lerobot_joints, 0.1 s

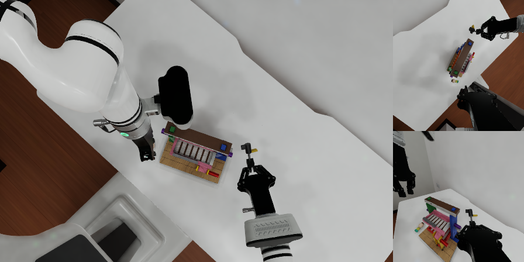R joints 22 79 36 78 -7 16 -125, 414 -111 191, 54 68 -50, 80 -59 6, 5. L joints -84 -68 -22 -90 -115 64 160, 277 87 257, -13 -16 -98, -62 -76 20, 27. Camera 319 -14 843, 9 9 -99, 68 -73 0
{"right_j1.pos": 22.1, "right_j2.pos": 79.3, "right_j3.pos": 36.4, "right_j4.pos": 78.3, "right_j5.pos": -7.2, "right_j6.pos": 15.8, "right_j7.pos": -124.7, "right_grip.pos": 8, "left_j1.pos": -84.0, "left_j2.pos": -67.6, "left_j3.pos": -21.9, "left_j4.pos": -89.5, "left_j5.pos": -114.6, "left_j6.pos": 63.7, "left_j7.pos": 160.3, "left_grip.pos": 44}

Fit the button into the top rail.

{"right_j1.pos": 19.0, "right_j2.pos": 80.5, "right_j3.pos": 40.1, "right_j4.pos": 75.6, "right_j5.pos": -9.9, "right_j6.pos": 25.6, "right_j7.pos": -131.1, "right_grip.pos": 0, "left_j1.pos": -84.0, "left_j2.pos": -67.6, "left_j3.pos": -21.8, "left_j4.pos": -89.6, "left_j5.pos": -114.6, "left_j6.pos": 63.7, "left_j7.pos": 160.3, "left_grip.pos": 45}
